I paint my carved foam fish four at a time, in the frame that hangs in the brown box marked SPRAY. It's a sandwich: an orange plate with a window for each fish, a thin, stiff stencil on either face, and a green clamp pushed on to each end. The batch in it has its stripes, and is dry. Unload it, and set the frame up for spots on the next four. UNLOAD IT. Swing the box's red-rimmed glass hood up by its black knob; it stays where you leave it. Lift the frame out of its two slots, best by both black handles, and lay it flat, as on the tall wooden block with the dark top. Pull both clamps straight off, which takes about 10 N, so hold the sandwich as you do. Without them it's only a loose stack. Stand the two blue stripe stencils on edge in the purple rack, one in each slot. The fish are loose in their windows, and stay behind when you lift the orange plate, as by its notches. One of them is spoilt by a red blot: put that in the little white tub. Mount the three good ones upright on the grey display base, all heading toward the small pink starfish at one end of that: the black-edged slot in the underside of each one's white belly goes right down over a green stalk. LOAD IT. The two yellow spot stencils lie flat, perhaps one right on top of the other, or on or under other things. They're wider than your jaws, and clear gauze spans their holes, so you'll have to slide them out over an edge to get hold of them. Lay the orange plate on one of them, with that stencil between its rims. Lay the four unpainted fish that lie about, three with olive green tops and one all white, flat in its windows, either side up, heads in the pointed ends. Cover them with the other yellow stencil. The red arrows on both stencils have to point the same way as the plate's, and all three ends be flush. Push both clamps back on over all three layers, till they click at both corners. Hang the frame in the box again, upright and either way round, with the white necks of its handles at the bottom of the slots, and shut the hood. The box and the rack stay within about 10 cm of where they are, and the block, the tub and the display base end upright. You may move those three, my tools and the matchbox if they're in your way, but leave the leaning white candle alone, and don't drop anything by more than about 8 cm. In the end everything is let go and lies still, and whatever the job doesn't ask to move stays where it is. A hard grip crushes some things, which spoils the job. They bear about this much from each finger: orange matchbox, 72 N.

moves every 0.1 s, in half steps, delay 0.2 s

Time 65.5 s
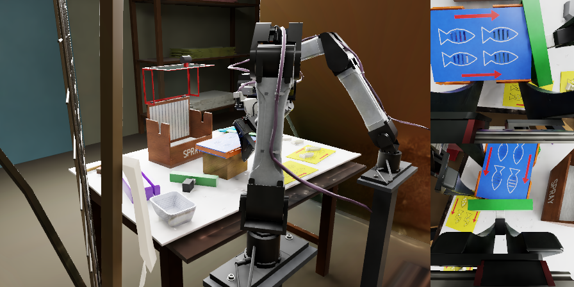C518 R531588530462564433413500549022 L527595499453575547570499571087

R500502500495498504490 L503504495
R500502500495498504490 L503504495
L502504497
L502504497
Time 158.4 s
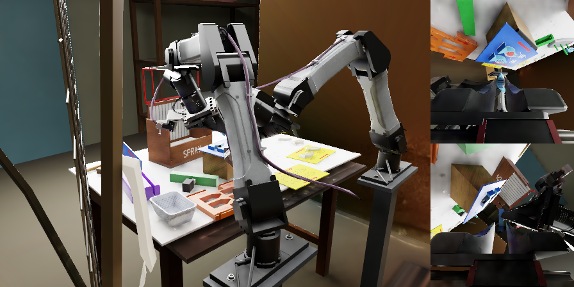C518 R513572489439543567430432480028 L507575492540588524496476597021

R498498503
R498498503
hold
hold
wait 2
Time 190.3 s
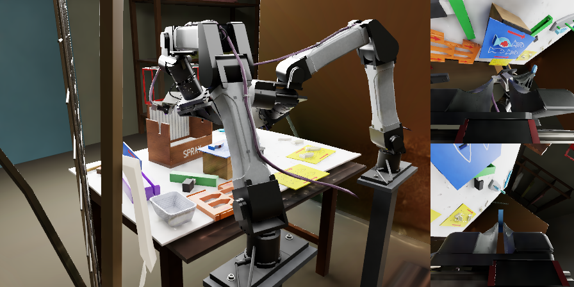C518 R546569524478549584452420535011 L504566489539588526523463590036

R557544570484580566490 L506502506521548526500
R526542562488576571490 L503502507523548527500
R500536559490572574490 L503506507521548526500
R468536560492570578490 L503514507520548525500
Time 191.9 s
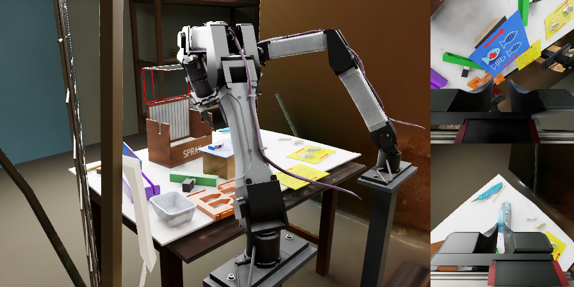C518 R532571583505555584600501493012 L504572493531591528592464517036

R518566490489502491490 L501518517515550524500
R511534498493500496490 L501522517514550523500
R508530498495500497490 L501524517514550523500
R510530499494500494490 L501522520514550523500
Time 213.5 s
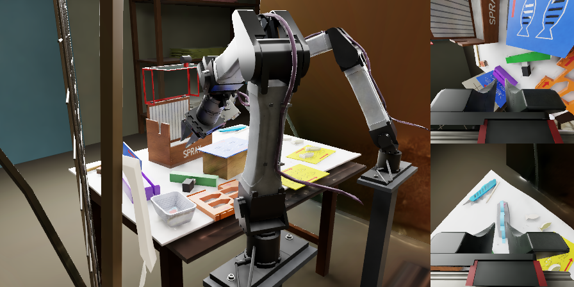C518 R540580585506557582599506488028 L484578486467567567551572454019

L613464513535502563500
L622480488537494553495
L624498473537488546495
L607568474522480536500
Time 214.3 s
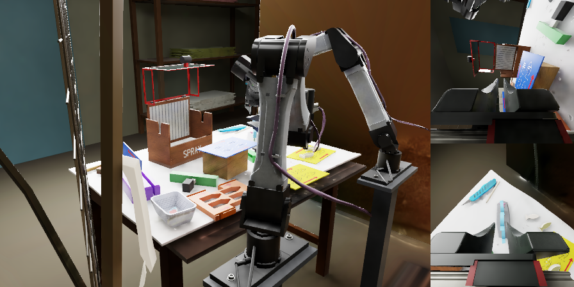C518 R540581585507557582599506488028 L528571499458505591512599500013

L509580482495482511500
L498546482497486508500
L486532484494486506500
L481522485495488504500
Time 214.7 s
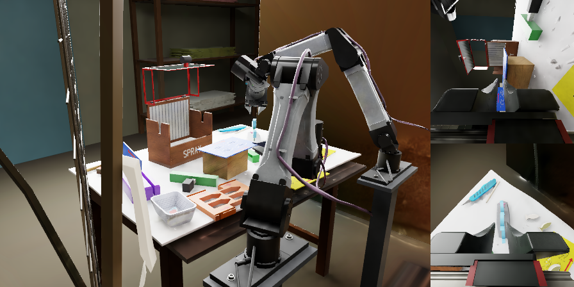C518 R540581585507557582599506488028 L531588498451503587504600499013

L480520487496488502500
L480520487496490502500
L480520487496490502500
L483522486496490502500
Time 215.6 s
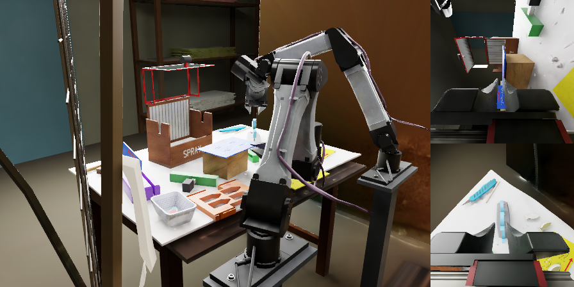C518 R540581585507557582599506488028 L529588498448503585503600498013

L494512491
L497506493
L498506496
L498504496
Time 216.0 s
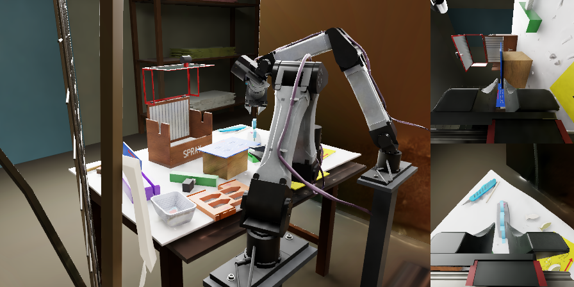C518 R540581585507557582599506488028 L528590497445503584502600497013

L499504497
hold
hold
hold
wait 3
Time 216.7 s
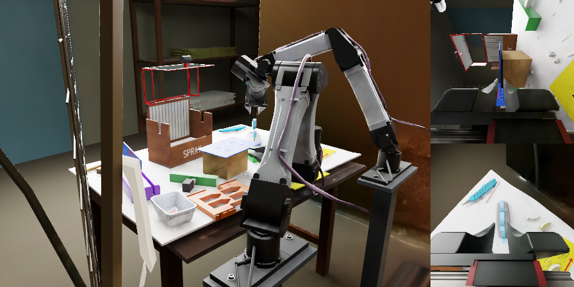C518 R540581585507557582599506488028 L527590497445503584502600497013

hold
L494500501500498500500
L490500501
L481500500500494500500
L476500501500494500500
L481500500
L483500501500496500500
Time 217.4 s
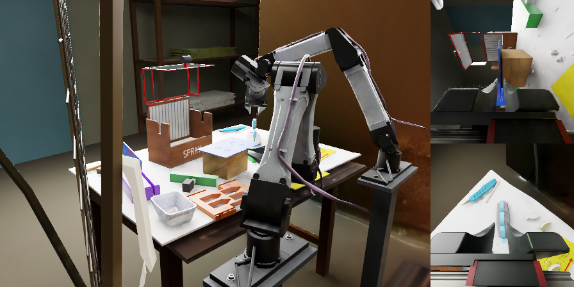C518 R540581585507557582599505488028 L525590496444504583502600497013

L486498500500496500500
L483498501500496500500
L489498502
L489498502500496500500
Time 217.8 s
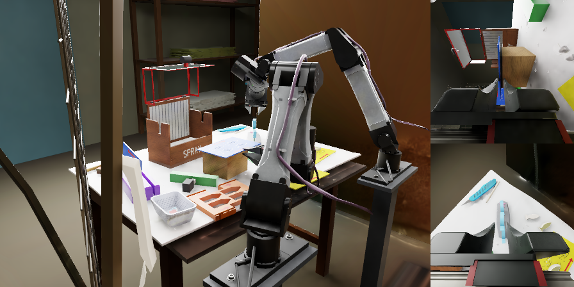C518 R540581585507557582599505488028 L522590496441504581502600497013

L487498501
L489498502
L493498503
hold
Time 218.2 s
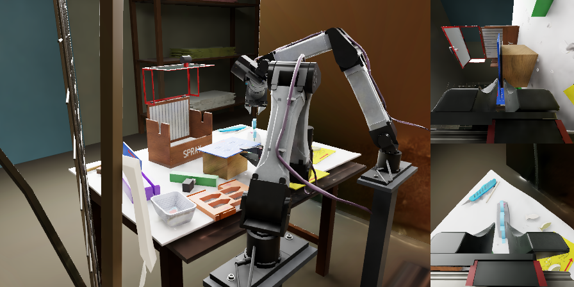C518 R540581585507557582599505488028 L520590496440504580502600497013

hold
hold
L501498503500500500488
L499498502501498498488
L499492502
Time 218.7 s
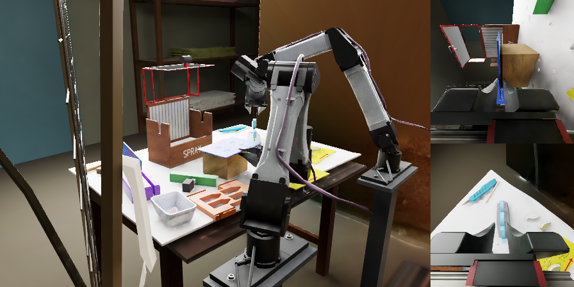C518 R540581585507557582599505488028 L520590496440503580502600497008

L502486501504500498500
L506474499
L509464497
L512452493501500498498
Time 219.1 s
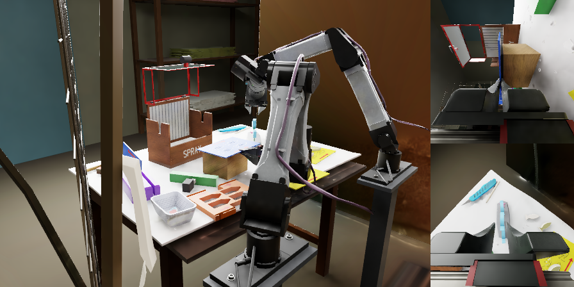C518 R540581585507557582599505488028 L520590496439503580502600497003

L513444491502502497498
L495424497507494493498
L482406505514486485498
L462370507521476478498
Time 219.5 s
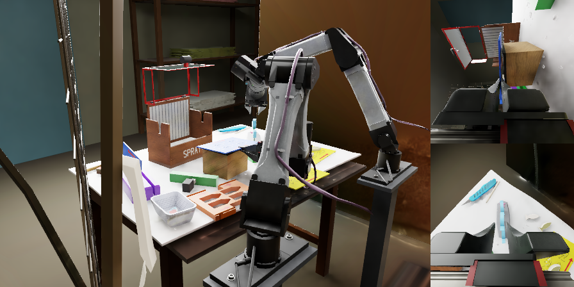C518 R540581585507557582599505488028 L519587496439508579499599490003

L444338509531468475498
L414324508536464466498
L392330509536464463498
L370354502534464458498
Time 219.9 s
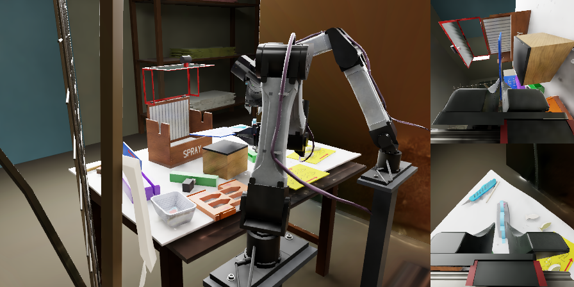C518 R540581585507557582599505488028 L511571497430513570505599486003

L365372499535468453498
L363394483535470449498
L366406471536468445498
L376416446539464440498
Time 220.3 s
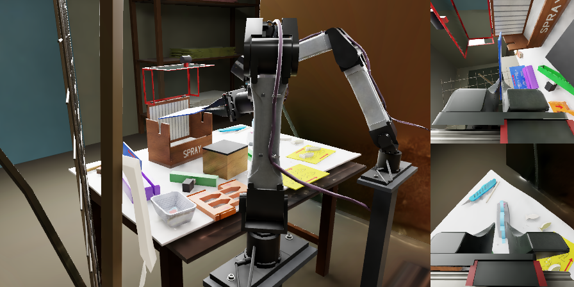C518 R540581585507557582599505488028 L486557494418528551525596487003

L386420429542460439498
L412430412545454438498
L430438405545452438498
L460450410546450439498
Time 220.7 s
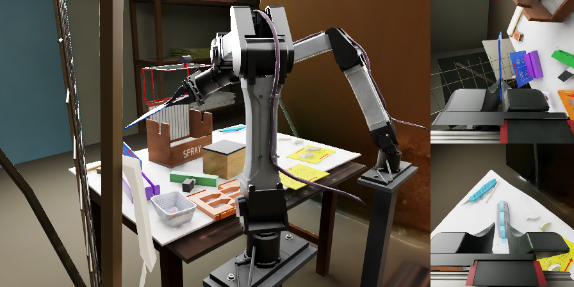C518 R540581585507557582599505488028 L465553482419550531551586495003

L479460418546448439498
L504478446543452437498
L517498470540454435498
L532534535537466431498
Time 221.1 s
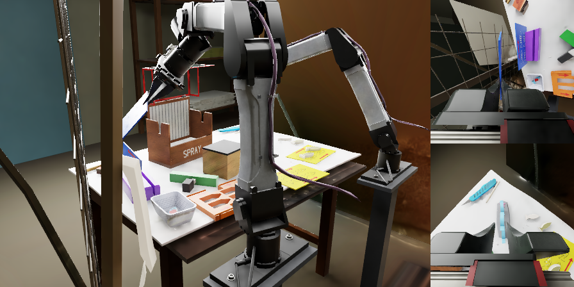C518 R540581585507557582599505488028 L456547459436576512576560525003

L544558583536476430498
L556576627535490432498
L566584641532498432498
L530566598528500446498
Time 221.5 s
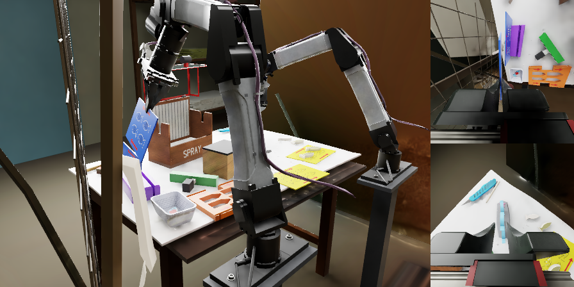C518 R540581585507557582599505488028 L460557465464592513586528543003

L491548551522500459498
L469516515519500479498
L457496501517500492498
L476484504513504499498
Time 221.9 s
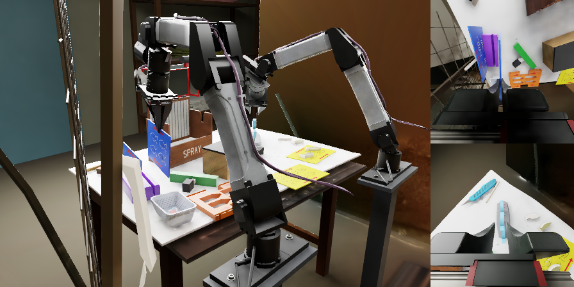C518 R540581585507557582599505488028 L461570475486598517588504546003

L495484511510508499498
L502484516509508501498
L502484516509506501498
L502484516509504501498
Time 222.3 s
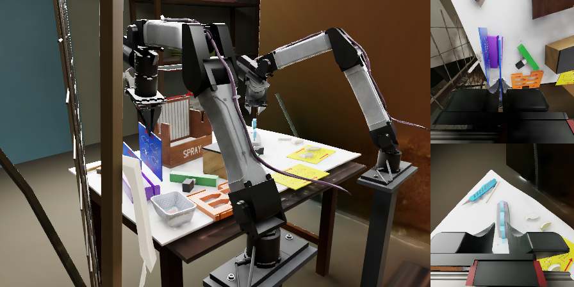C518 R540581585507557582599505488028 L456571473488597520588501548003

L500484514508504503498
L500484514508502503498
L501488510506502502498
L501492506
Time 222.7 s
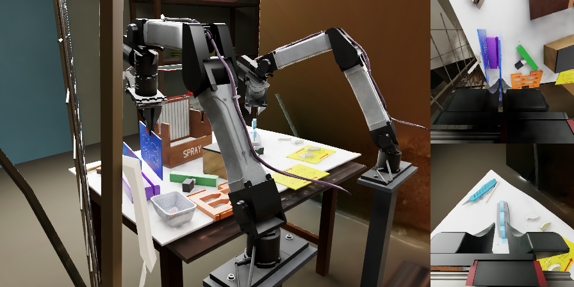C518 R540581585507557582599505488028 L456570474489597522588500547003

L502496504
L501494503
L502496501
hold
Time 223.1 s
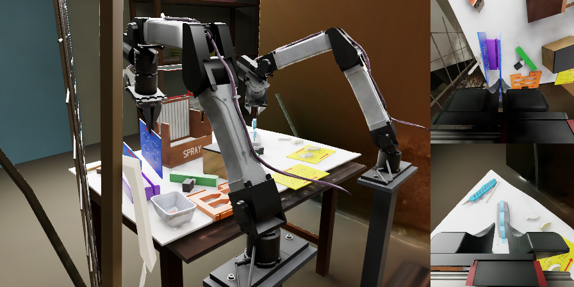C518 R540581585507557582599505488028 L456569475489597523589499546003

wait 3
R499494483498494499500 L499500497
R497488465496490495500 L498500496
R501474432492480490500 L498500496
R500458400490472489500 L498500496
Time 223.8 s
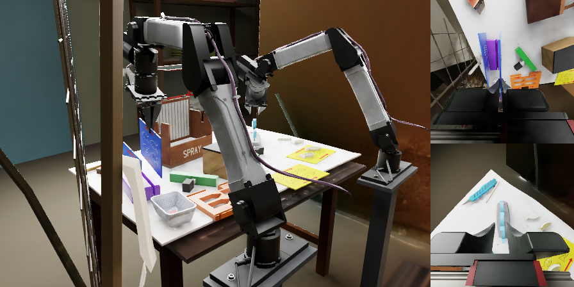C518 R540581585507558581599504489028 L456569475489596524589499546003

R508438367489460491500 L498500496
R518432347489454488500 L496502495
R524454334487448480500 L494502494
R521480330487444475500 L493502493
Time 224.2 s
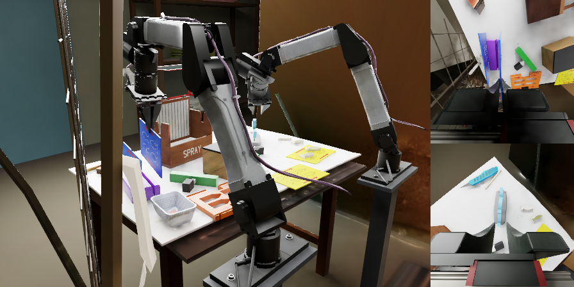C518 R542575566499562578600494506028 L456569475488596524589499546003

R524512330490442467500 L491504492
R529528333493440462500 L489504491
R536536337498440458500 L489504491
R543540342504438457500 L489506491
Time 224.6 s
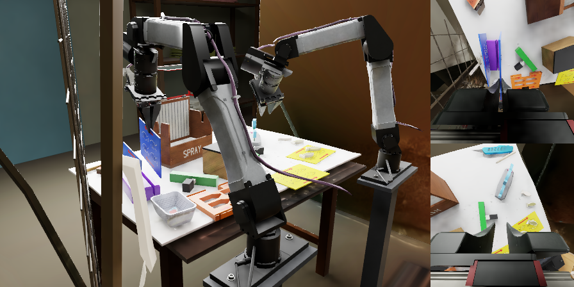C518 R544574538487567573590478537028 L456569475488596524589499546003

R553544348509436456496 L488506492
R563546355517434456500 L488506492
R573542369523434458500 L489508491
R580538380529432459500 L488508492
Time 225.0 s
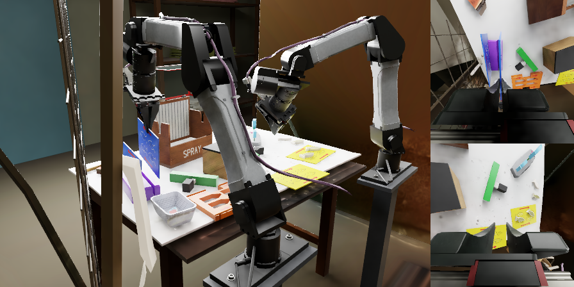C518 R550582510478570568561455566025 L455569475488596524589499546003

R584538399535432461500 L488508492
R583540413541430462500 L489508491
R575548432549432468500 L490510493
R569554445556432472500 L490510493
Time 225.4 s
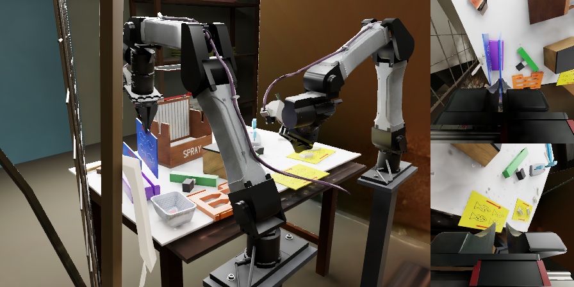C518 R562589488465566567519435574025 L454569474488596525589499546003

R549564460564436482500 L492512495
R532572468569438492500 L490512493498500499498
R516574482565446502500 L491514492
R507568493560450510500 L492516490
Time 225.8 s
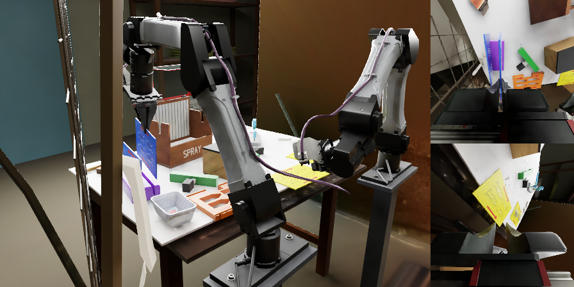C518 R571599478450553568487417555025 L453569474488596525589500545003

R502544501545462512500 L495518490
R501524506536470511500 L498520489
R498504511521484509500 L499518490
R495498518513494506500 L499516490
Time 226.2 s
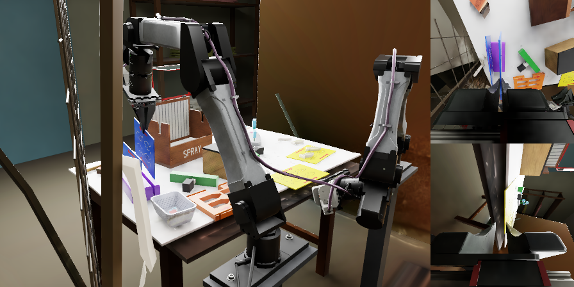C518 R573612475431532566478405523025 L452570474487596526589500545003

R496496524507500504500 L499516490
R500498526506504502500 L499516490
R502498530506504499500 L500514488
R503500528506504499500 L499512490
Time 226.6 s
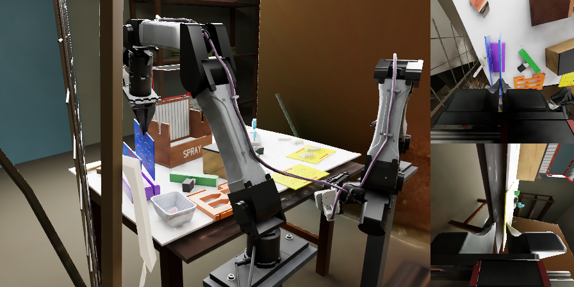C518 R571612475429528564481404520025 L452570474487596525589500545003

R504498524506504499500 L499510490
R504498519 L498506492
R506498516 L499504494
R506498513 L500502496
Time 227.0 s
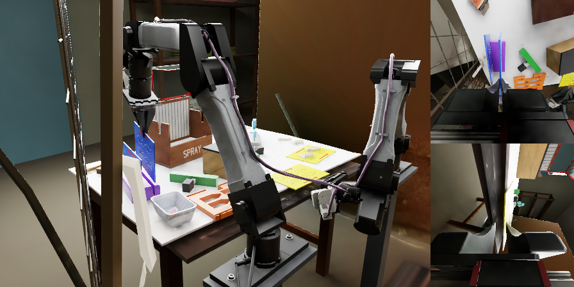C518 R571612477430527566481404519025 L452572473488596524589500545003

R506500513
R504500512
R504500512
R505500510
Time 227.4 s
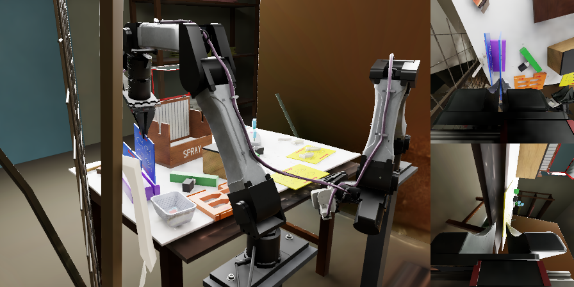C518 R571612477430527567481404519025 L452572473489596524589499545003

R505500508
R502500504
hold
hold
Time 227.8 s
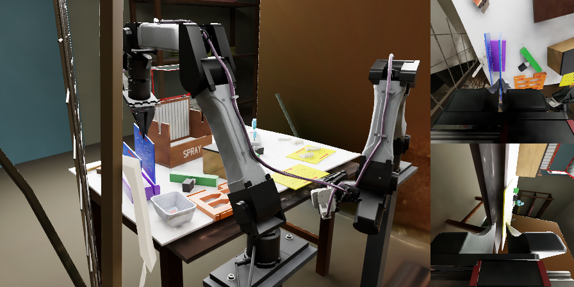C518 R572612479431526567481403518025 L452572473489596524589499546003

hold
L500502500
L500506500
L500510500
L500512500
L500506500
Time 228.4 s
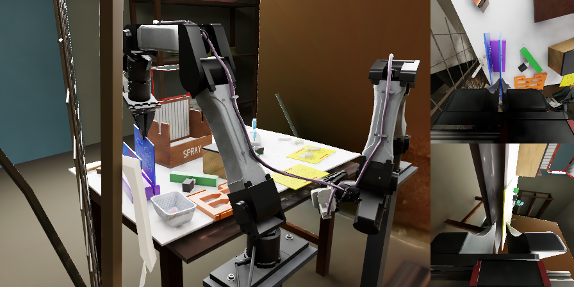C518 R572612479431526567481403518025 L452574473489597523589499546003

L501502498
L500502500
hold
L500502500
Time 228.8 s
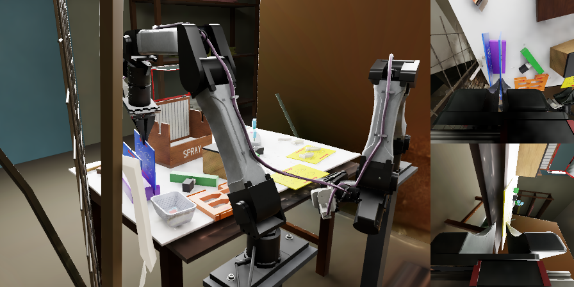C518 R572612479431526567481403518025 L452577473489597523589499546003

L500502500
L500502500
L503502499
L502502501
